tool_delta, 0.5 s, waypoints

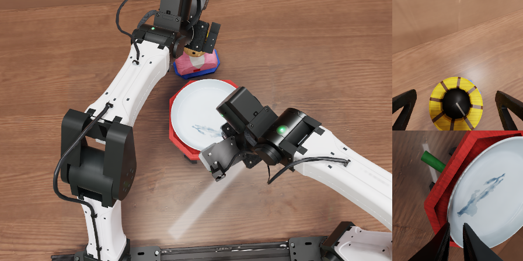R 73 705 223, -22 93 30, -55 -37 75, 16. L -14 680 506, 28 69 67, 92 0 -39, 92. Camera 850, -2 94 33, 100 2 0

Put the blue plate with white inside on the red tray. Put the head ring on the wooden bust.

R494493470492506498513 L497502453494500490501
